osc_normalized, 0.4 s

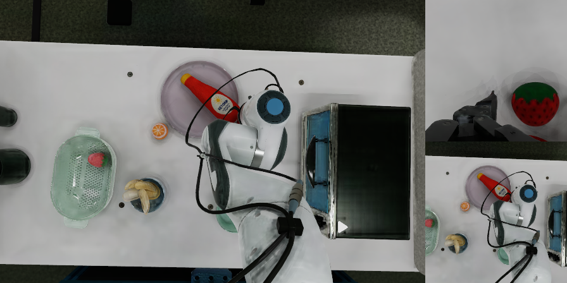R 610 -101 16, 1 0 -100, -94 35 -1, 69. Camera 504 28 935, 4 -2 -100, 2 -100 3

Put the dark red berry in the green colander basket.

[-0.002, 0.001, 0.002, 0.000, 0.000, 0.000, 0.29]
